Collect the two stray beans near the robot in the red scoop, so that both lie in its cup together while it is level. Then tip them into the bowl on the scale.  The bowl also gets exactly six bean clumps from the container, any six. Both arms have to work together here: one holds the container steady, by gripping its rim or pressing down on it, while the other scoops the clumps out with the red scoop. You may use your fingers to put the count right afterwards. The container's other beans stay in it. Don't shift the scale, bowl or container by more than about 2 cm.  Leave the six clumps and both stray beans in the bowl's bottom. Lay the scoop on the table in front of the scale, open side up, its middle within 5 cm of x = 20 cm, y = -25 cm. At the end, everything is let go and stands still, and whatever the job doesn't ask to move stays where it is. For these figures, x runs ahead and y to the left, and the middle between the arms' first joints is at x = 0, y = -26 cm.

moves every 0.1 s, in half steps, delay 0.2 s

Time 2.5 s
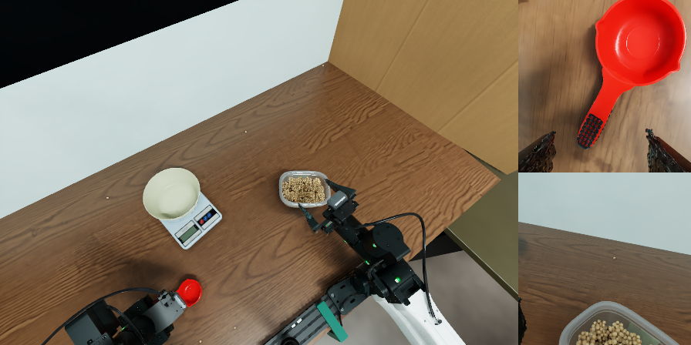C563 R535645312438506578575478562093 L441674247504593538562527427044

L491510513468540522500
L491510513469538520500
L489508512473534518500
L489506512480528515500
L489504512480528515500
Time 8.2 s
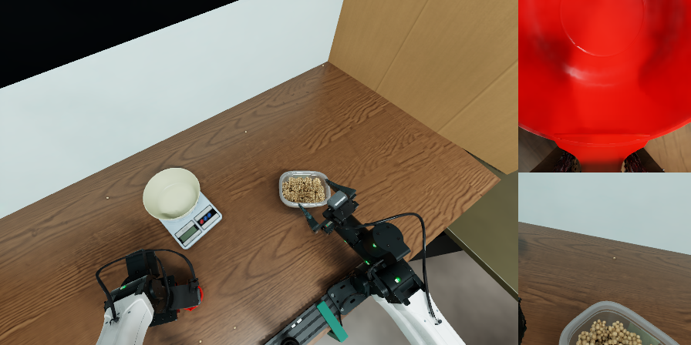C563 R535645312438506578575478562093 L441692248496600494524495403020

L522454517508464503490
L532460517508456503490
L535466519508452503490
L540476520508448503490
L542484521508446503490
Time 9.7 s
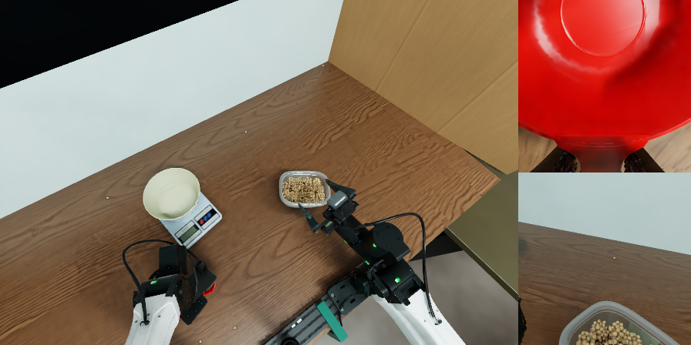C563 R535645312438506578575478562093 L455689249494600493580500440020

L522518496499482494490
L522518496498482496490
L520512499499486497490
L517508497499492497490
L513504499
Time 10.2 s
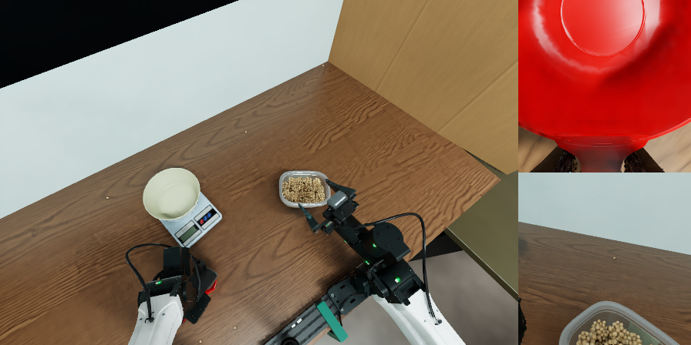C563 R535645312438506578575478562093 L456692248495600493586501450020

L513504499
L512502501
L512502501
L509502501
L507502500
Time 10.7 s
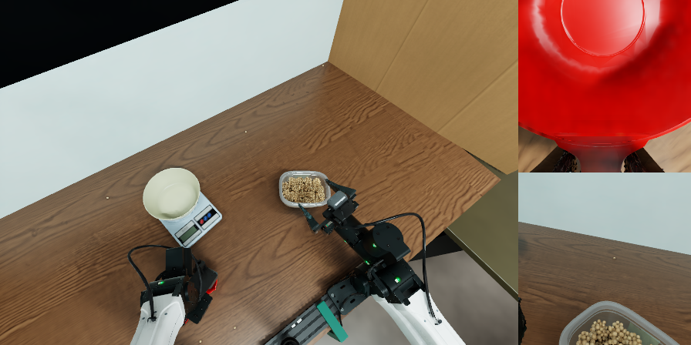C563 R535645312438506578575478562093 L457692248495600493588501453020

L504502501
hold
hold
hold
L500500500498500499527
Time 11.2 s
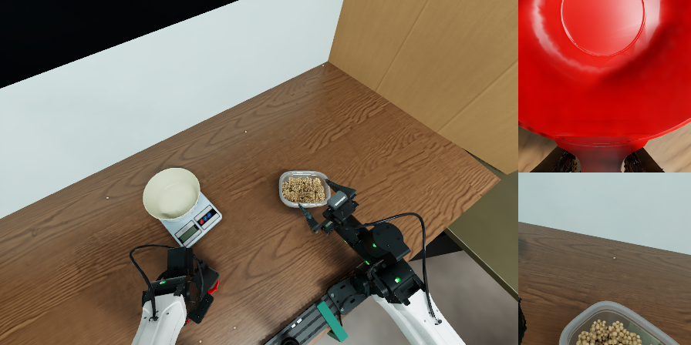C563 R535645312438506578575478562093 L458693248497600493588500452020

L500500500498500499527
L500500500500500500521
L499496502
L499496502
L499496502
L497476508
L497456512
L495430518
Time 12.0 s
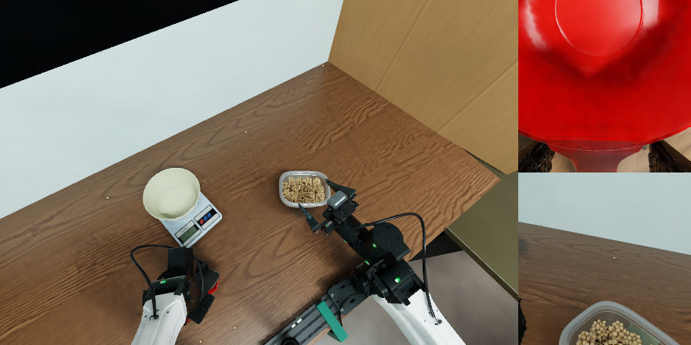C563 R535645312438506578575478562093 L458693248497600492588499452045

L495412526511500502500
L495422518511500502500
L495442511511500502500
L498460496509484501500
L499468487509468501500
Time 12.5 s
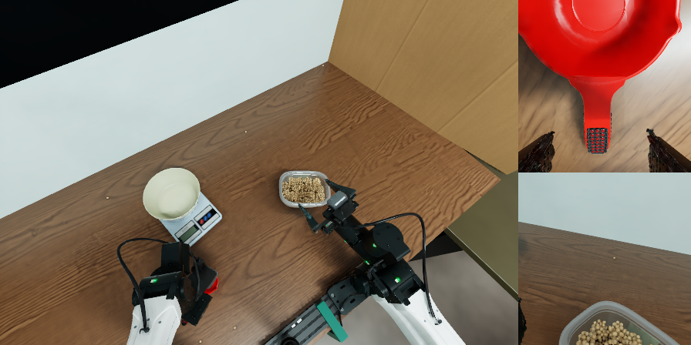C563 R535645312438506578575478562093 L458682248497600491588498452045

L500474478508456503480
L502484468504448501480
L503494459502444501490
L502498458503442499500
L502500458503440499500
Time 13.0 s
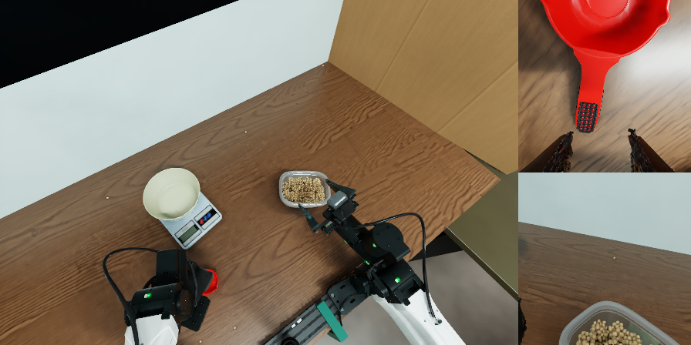C563 R535645312438506578575478562093 L459677245497600495595501469026

L502500458503440499500
L502502458500440500500
L501504460500440500500
L501506460502440501500
L501508460503440499500
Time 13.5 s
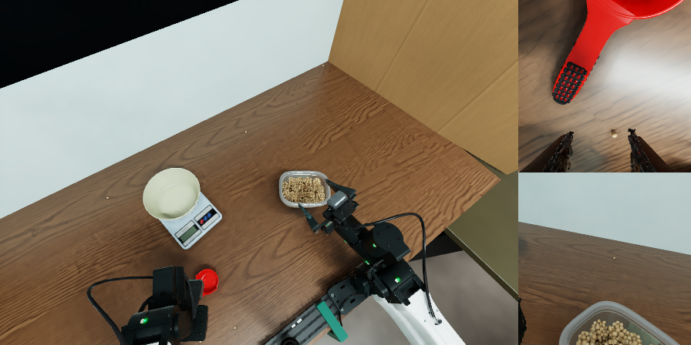C563 R535645312438506578575478562093 L460678238499600496600501503026

L502510461503438499500
L501510462502440501500
L501508474500456500500
L498508477502458501500
L498510477500460500500
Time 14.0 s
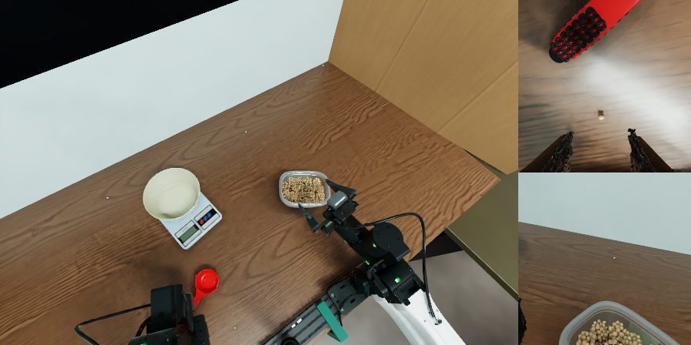C563 R535645312438506578575478562093 L461679230500600498592501539026

L500512476500462500500
L497508483502472501500
L496510488502474501500
L497512491503472502500
L497516491502470501500
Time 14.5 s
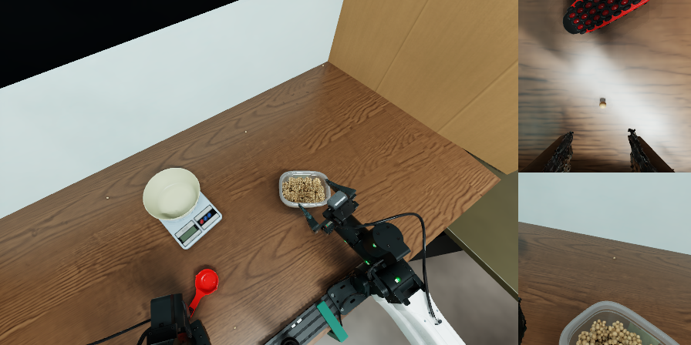C563 R535645312438506578575478562093 L462681227501600497584501554026

L497514491502468501500
L496510492502476501500
L496504495502484501500
L495502497502490501500
L494500498502494501500
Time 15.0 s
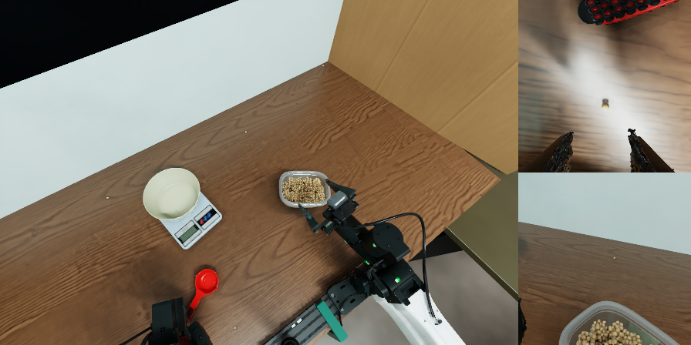C563 R535645312438506578575478562093 L462684225501600498575501566026

L494500498
L494500498
L497502498
hold
hold
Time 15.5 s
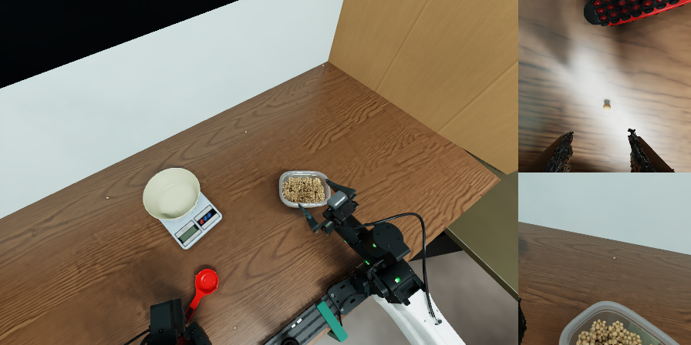C563 R535645312438506578575478562093 L462684225501600498574500568026

hold
hold
L502518497
L505532496
L508532491
L508530491
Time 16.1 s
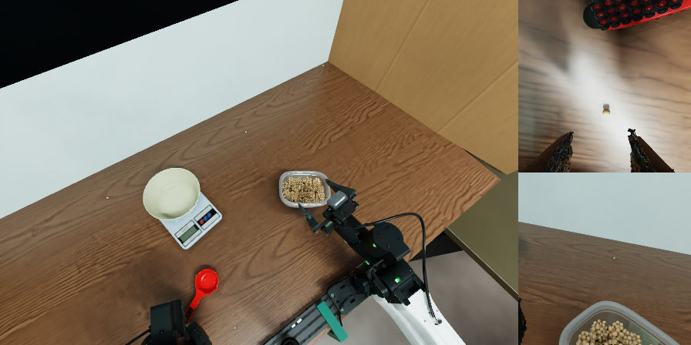C563 R535645312438506578575478562093 L462685225501600500573499568026

L509526494
L509526494
L509522494
L507520497
L503518502
